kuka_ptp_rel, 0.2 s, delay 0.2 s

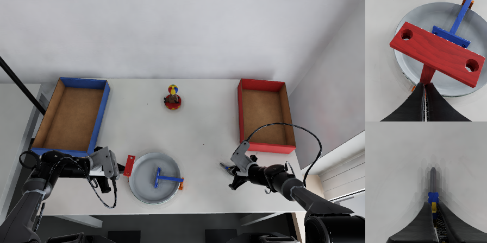R joints 0 88 -25 65 25 -108, 253 -208 16, 31 39 -87, 77 -64 -1, 9. L joints 8 73 -34 -55 62 109, 222 179 109, 20 -63 -75, -94 -34 4, 5. Camera -3 1 850, 48 -3 -87, 1 -100 3

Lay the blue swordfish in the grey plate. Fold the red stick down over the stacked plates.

R: PTP_REL {A1 1.11, A2 -4.85, A3 -3.74, A4 -11.39, A5 4.39, A6 13.37}
R: GRIP(0.0)
L: PTP_REL {A1 -3.30, A2 -0.53, A3 0.07, A4 -0.21, A5 -2.38, A6 -2.37}
